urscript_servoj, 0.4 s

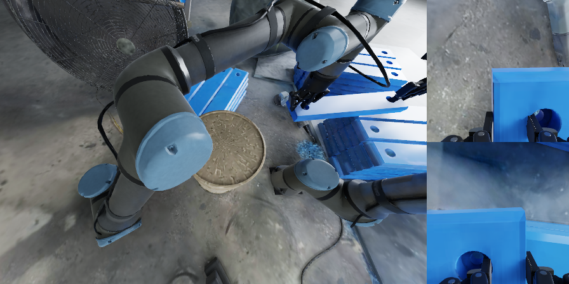R joints -132 -97 -92 -82 90 -46, 307 -848 231, 0 0 -100, 7 -100 0, 36. L joints -150 -134 -41 -90 86 -64, 276 -384 225, 0 -12 -99, 7 -99 12, 36. Camera -68 -3 630, 42 -3 -91, -3 -100 1
servoj([-2.3019, -1.6917, -1.6142, -1.4270, 1.5649, -0.8086]) # right
rq_move(150) # right
servoj([-2.6152, -2.3365, -0.7215, -1.5747, 1.5027, -1.1193]) # left
rq_move(149) # left

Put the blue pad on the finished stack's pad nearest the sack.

servoj([-2.3070, -1.7041, -1.6126, -1.4180, 1.5512, -0.8126]) # right
rq_move(254) # right
servoj([-2.6227, -2.3514, -0.7117, -1.5623, 1.4982, -1.1257]) # left
rq_move(255) # left
